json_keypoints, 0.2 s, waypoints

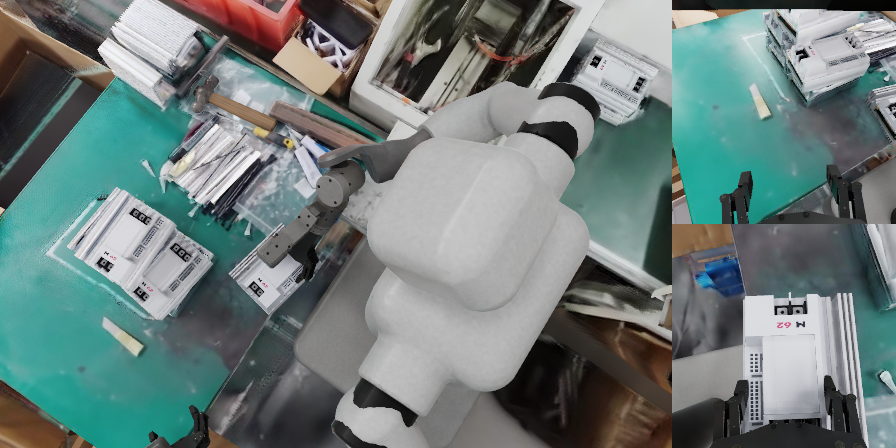R 268 84 159, 12 59 -80, 98 -19 1, 67. L 254 428 284, 74 -34 -58, -39 -92 4, 72. Camera 71 205 1414, 13 -19 -97, -84 -55 0
{"right": {"points": [253.5, 13.4, 254.3, 225.2, 92.6, 158.4, 310.7, 76.3, 159.1]}, "left": {"points": [165.0, 469.3, 353.4, 235.5, 385.8, 285.6, 271.8, 470.7, 281.7]}}

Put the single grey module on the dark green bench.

{"right": {"points": [253.6, 13.3, 254.3, 245.4, 88.8, 158.5, 290.5, 80.2, 158.9]}}
